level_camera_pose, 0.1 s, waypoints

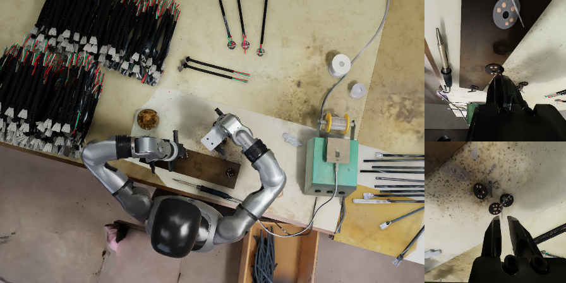R 29 1394 198, -8 99 13, -70 -15 70, 12. L -94 1398 112, 42 91 5, -12 0 99, 1. Camera 1452, 0 99 10, 100 0 0
R507848299492599513430485570012 L476850278542591505488500599001

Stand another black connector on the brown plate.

R507849301503599511427494569012 L475851277541591504489501599000
